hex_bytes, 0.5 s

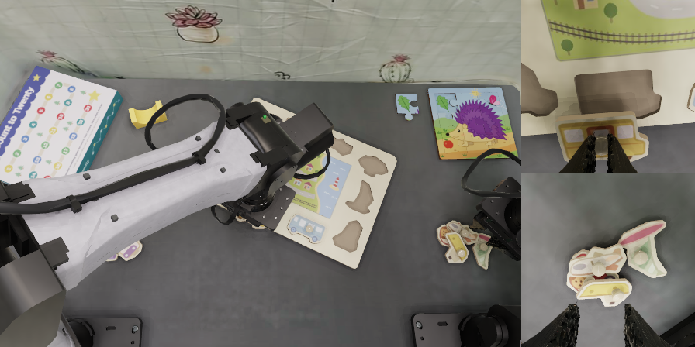R 348 555 77, -1 100 -4, 64 -2 -77, 32. L -6 587 116, -3 100 -8, 86 -1 -51, 10. Camera 627, 1 96 29, 100 -1 0

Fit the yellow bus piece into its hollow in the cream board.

80780B80080180B7F4A947F283286F816817811FFF
